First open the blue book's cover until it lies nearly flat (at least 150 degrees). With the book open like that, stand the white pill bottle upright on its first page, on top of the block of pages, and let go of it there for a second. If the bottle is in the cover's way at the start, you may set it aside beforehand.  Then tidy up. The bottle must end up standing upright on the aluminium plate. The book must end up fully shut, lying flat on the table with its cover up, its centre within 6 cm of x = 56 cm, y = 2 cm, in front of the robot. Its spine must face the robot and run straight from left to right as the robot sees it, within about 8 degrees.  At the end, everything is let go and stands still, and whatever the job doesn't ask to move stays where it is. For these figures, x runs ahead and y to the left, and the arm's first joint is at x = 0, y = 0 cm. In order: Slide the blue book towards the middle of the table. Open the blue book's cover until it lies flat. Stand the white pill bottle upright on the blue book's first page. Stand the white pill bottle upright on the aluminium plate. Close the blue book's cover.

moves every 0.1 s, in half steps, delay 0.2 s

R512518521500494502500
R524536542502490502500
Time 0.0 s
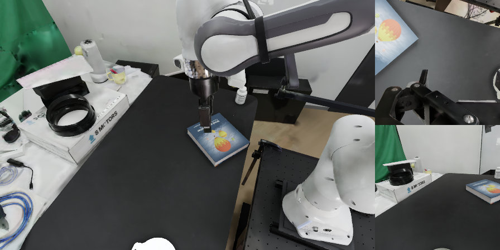C548 R518624354516598488487490401084e614530313

R537552562501486504500
R532544555503488505500
R533546558503488505500
R533546560503486505500
R537554569505482505500
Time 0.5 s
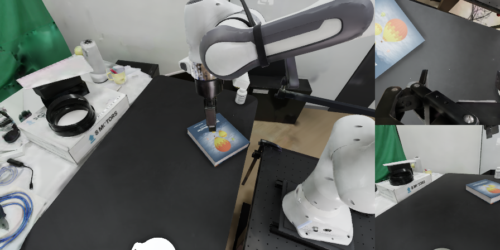C548 R522630361515598488492489401084e614530314

R530542555503486505500
R531544557503486505500
R533546562503484505500
R537554571505482505500
R532544555504486503500
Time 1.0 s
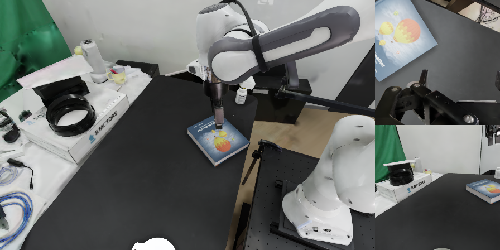C548 R529639371513599490502489401084e613530316

R532546555504486503500
R533548560504486503500
R537554569505484505500
R531542557504486503500
R533544558504486503500
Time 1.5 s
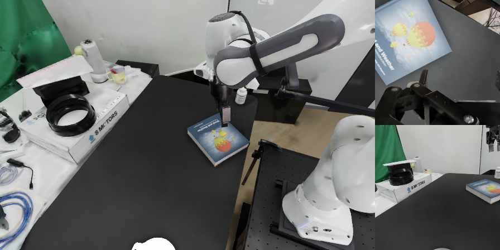C548 R534647380511599491510490401084e611530318

R535548562505484503500
R539554569505482505500
R534544556504486503500
R536546556504486503500
R535548560504484503500
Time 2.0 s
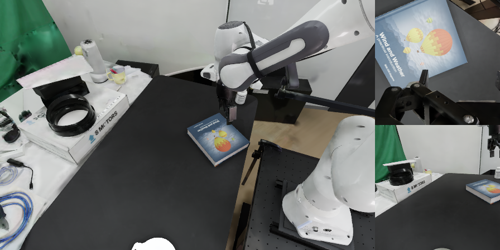C548 R540656391509599493519492402084e607530322

R537554569505482503500
R532544555504488503500
R532546555504488503500
R531548557501486504500
R534554566501484506500
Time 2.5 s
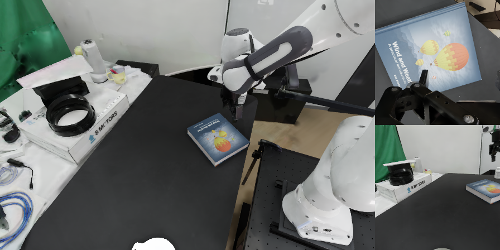C548 R547664401508600496527494404084e601530327

R526542554501488504500
R527544560501488504500
R526546566503488505500
R530552577503486507500
R524542564502490502500
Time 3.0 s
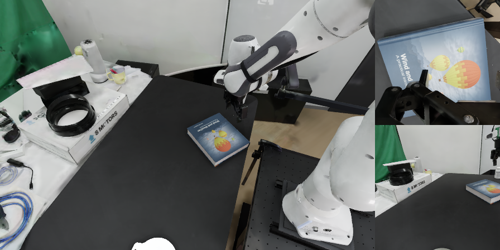C548 R553673409506600497536495407084e594532333

R528544567502488502500
R527548571504486503500
R528550575503486505500
R524542564504490503500
R519540557502490502500
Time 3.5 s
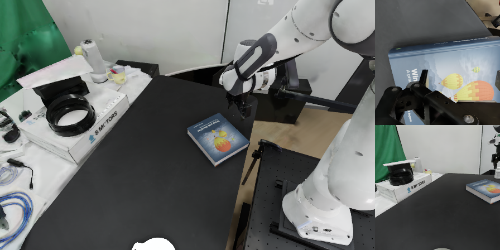C548 R559681419503600498544497410084e586536340

R512534551502490502500
R509530547501492504500
R508526542503494505500
R507522538503494505500
R504518533501494504500
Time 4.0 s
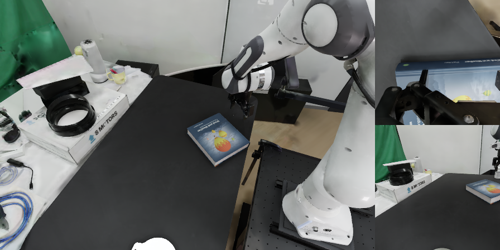C548 R564688427503600498549497413084e580540348

R502514531501496504500
R500512529
R500512529501496504500
R501514527
R499510524
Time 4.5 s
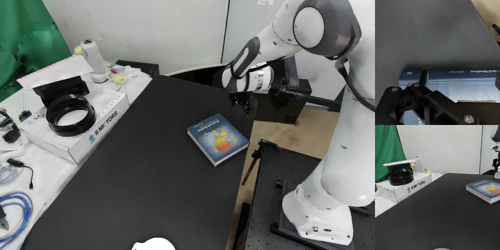C548 R566691431502600499552498415084e579543352

R496508520
R495504517
R493502515
R493500513
R493500513
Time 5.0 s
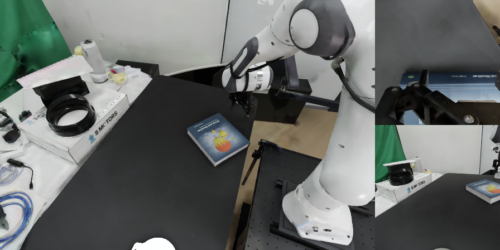C548 R567692432502600498553498415084e578544353

R496502511
R498502508
R499502504
hold
hold
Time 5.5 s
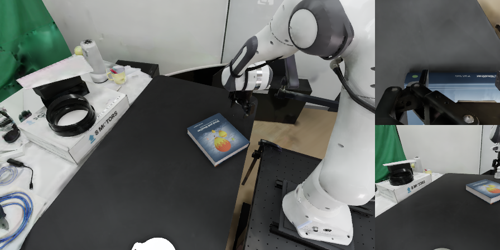C548 R566693434500600499553499415084e578544354

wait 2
R500528500
R498562502
R500576502
R502590502
R499596506
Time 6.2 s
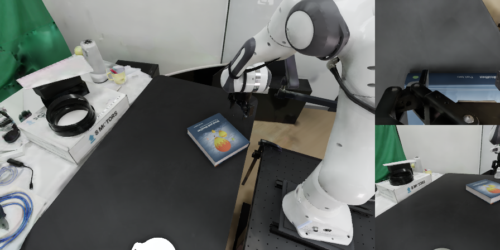C548 R565696434499600500553500415084e577546356

R489584502
R482572496
R469542490
R461516482
R457498479
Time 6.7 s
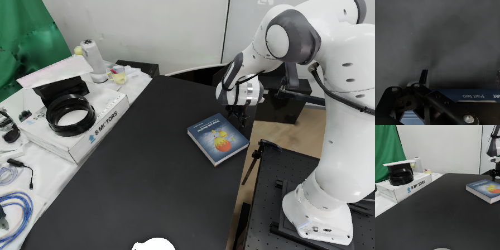C548 R563714432500600499553499415084e571555365

R456490477
R457492469
R457490461
R450494441
R442494423
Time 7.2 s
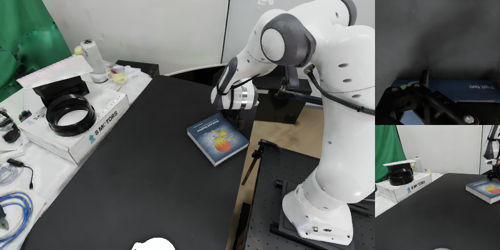C548 R558715431500600500554500416084e569557365

R435492406
R431488395
R433488387
R435484385
R439478386
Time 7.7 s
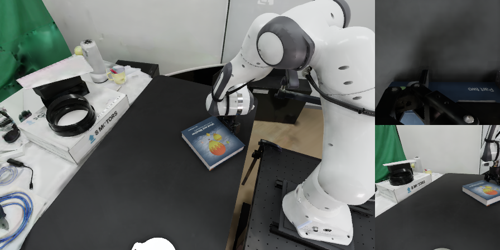C548 R551716424500600501554501416084e565557363

R443474385
R443474385
R445478385
R448482390
R453484399
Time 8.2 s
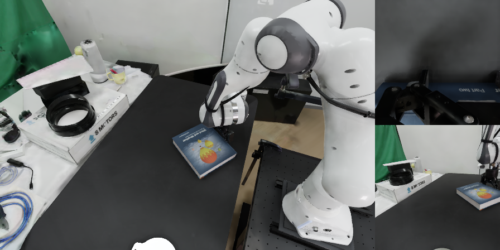C548 R542716412500600501554500416084e562555357

R459482408
R470482425
R476480428
R477478432
R477478432
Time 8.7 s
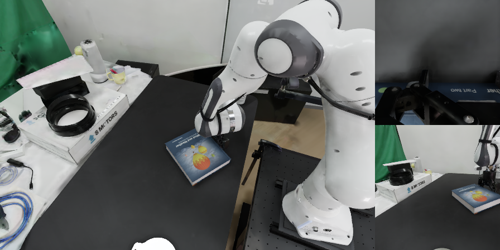C548 R536717402500600501554501416084e559554353

R475476432
R475480432
R474480434
R474484434
R477482440
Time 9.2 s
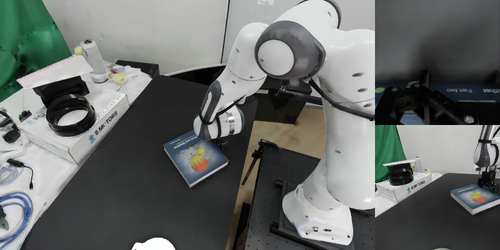C548 R534717399500600501553500415084e558554352

R481482443
R482480447
R483480450
R483478450
R500500500500500500500
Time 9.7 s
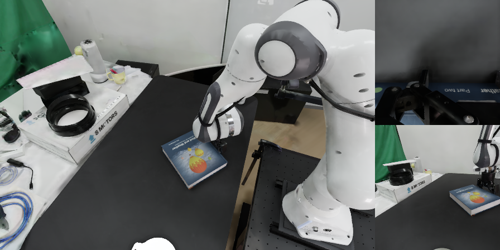C548 R533717398500600501553501415084e558554351

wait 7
R510496502
R520494504
R526492505
R526492505
R524490501
R524488494
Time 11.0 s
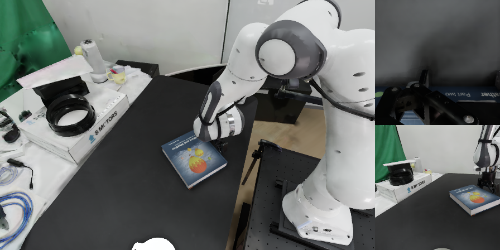C548 R534717399500600501553501415084e559554352

R524486493
R526486491
R526484491
R523484488
R517482487
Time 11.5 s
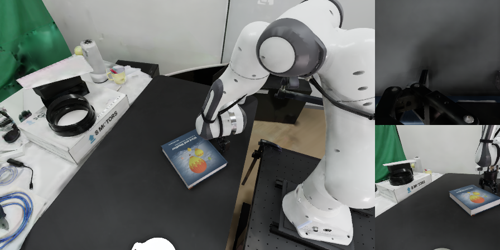C548 R537717401500600501552501415084e560554353

R511482486
R509482485
R509482485
R509482485
R509482487
R506482489
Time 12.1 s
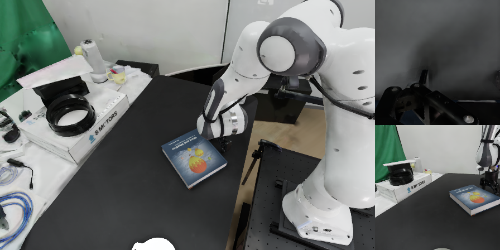C548 R539717401501600501553500415084e560554353

R503486495
R502492498
hold
hold
R500506500
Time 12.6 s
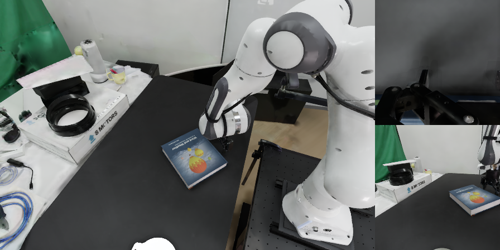C548 R540714399500600501554501416084e562551352

R498506500
R498506500
R498504500
R498504500
R498504500
R498504500
R498504500
R500504500
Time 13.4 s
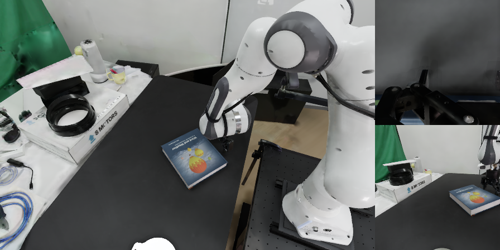C548 R540714399500600501554501416084e563551352

R500504502
R500504502
R500504502
R500504502
R486502489
R474502477
R462504468
R456506463498498500500
R456508463
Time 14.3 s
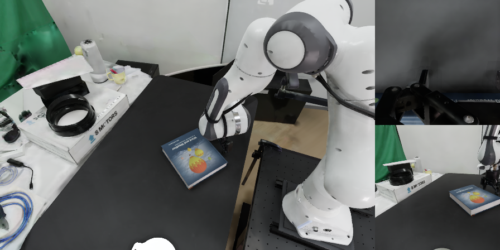C548 R538714397500600500553500415084e562551352

R458506467500502500500
R463508458500510500500
R460506443500516500500
R457504428500522500500
R455500418502526500500
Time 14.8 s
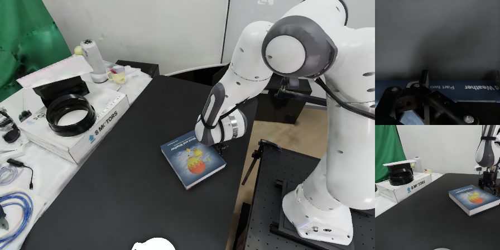C548 R534715392500600500551499414084e560551349

R456494414502528500500
R456490414502530502500
R454486415504532503500e484486438
R446480402504536503500
R440476402504532503500
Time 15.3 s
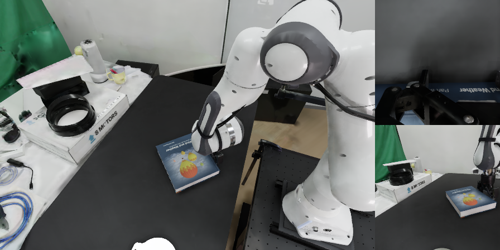C548 R529716383502600498538498408084e556552344

R444470413503530505500
R448466424503528505500
R449468431501530504500
R445468436501530504500
R441472435501530506500
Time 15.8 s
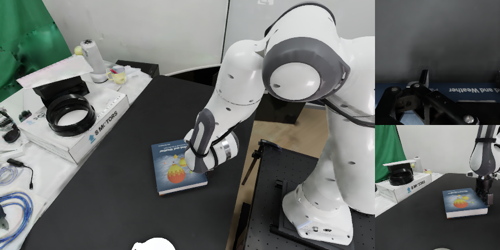C548 R521716368503600500520499402084e551551333

R435470438501530506500
R428468441499530506500
R421472446498530508500
R414474448498530508500
R412478452500530508500
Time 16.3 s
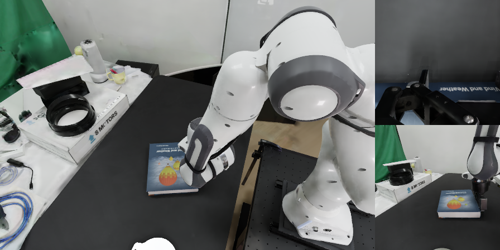C548 R514715357504600500502500400084e549551323

R411478456500530508500
R410480462501530506500
R409486466501530506500
R409492474503528507500
R414496481503524507500
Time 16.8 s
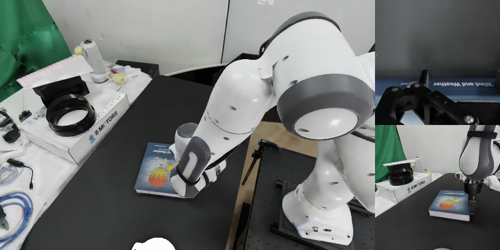C548 R503713348503600499485499401084e548551315

R423496489503520505500
R438494496503514505500
R441496500505512505500
R445500501505510505500
R445502501505510505500
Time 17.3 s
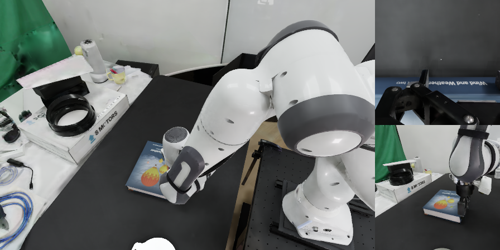C548 R495712343503600498472499404084e547553310

R446500504505510505500
R446498504505510507500
R446496504505510507500
R448492504503508507500
R454492507503506505500
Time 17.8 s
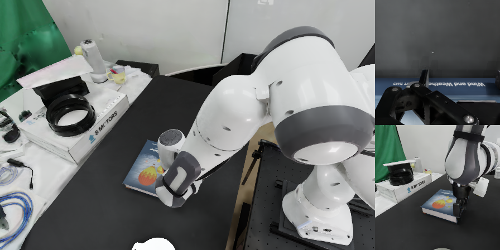C548 R491713342503600498467500406084e545555308

R458496508503504505500
R462496509505504505500
R464500509505502507500
R500500500500500500500
hold
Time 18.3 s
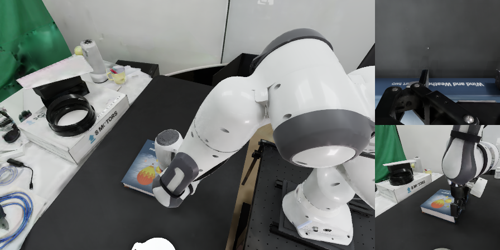C548 R489713341503600498465499406084e545555308

hold
hold
hold
hold
hold
hold
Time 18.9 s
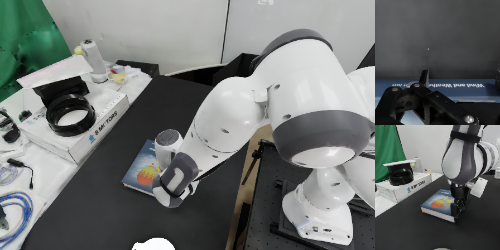C548 R490713341504600498465499407084e545555307

hold
hold
hold
hold
hold
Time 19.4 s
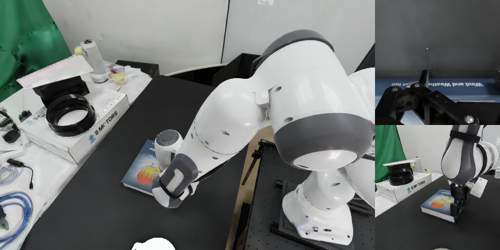C548 R489713341503600498464499407084e545555307

hold
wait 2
R522484492
R544466482
R544422486500502500500
R533376490500504502500
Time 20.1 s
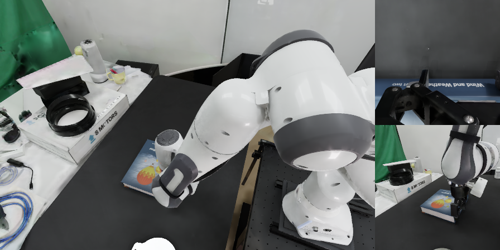C548 R491713341504600498465500406084e547554306

R509366516497520504500
R495374538495534505500
R488410559495542505500
R485442575497546505500
R484468562500536502500
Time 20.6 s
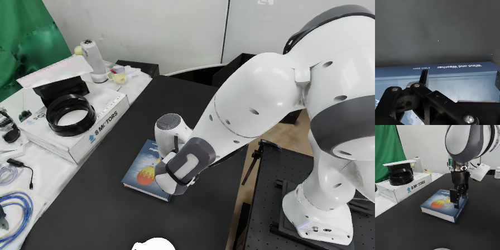C548 R490695348501600499454499411084e555546306

R473478562500538502500
R466480569500540502500
R469484565500536500500
R465488575500538500500
R462490580502542500500
